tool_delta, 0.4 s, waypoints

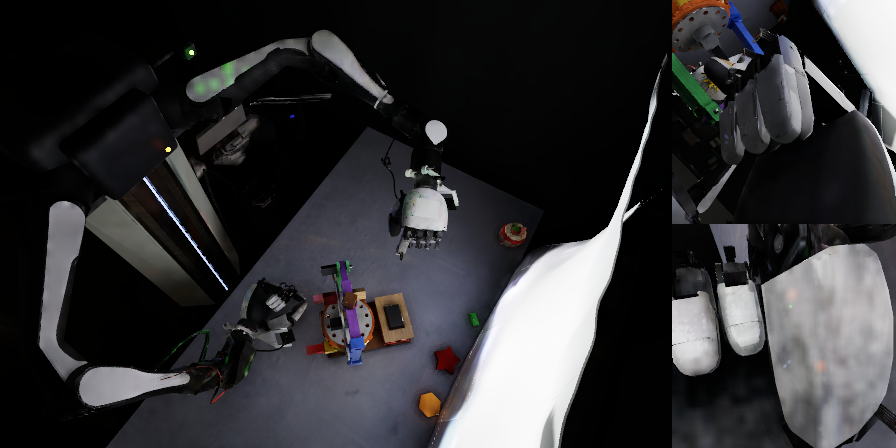R -80 898 284, 98 10 18, 19 -8 -98, 0, tips 12 83 74, 10 58 77, 20 74 15, 38 74 5, 55 71 -2. L 138 751 375, -57 80 -20, 9 -18 -98, 33, tips 22 -100 76, 22 -41 77, 18 -72 14, 37 -71 2, 52 -70 -7. Camera 951, 0 87 49, 100 0 0

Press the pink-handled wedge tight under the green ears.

R495500486501498501500 L500500501500498500504t500501500i500499500l500500500
